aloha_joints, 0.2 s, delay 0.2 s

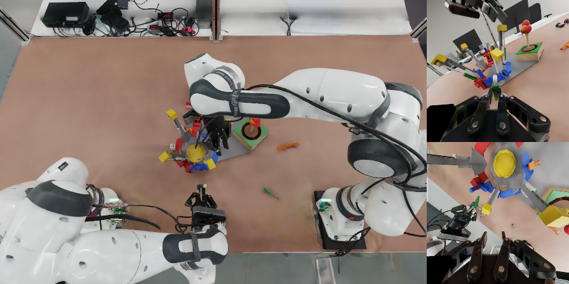R joints 57 24 4 -90 19 86 4, 179 -12 260, -53 -24 -81, 72 -64 -28, 37. L joints 53 -28 -165 -128 52 107 -128, 51 76 117, 92 5 -40, -12 -91 -39, 14. Camera -83 20 1058, 34 0 -94, 0 -100 0
[0.933, -0.495, -2.887, -2.234, 0.906, 1.860, -2.229, 0.16, 0.996, 0.423, 0.064, -1.575, 0.339, 1.493, 0.072, 0.44]

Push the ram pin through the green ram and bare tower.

[0.933, -0.495, -2.887, -2.234, 0.907, 1.860, -2.229, 0.00, 0.919, 0.172, 0.123, -1.993, 0.272, 1.747, -0.675, 0.45]
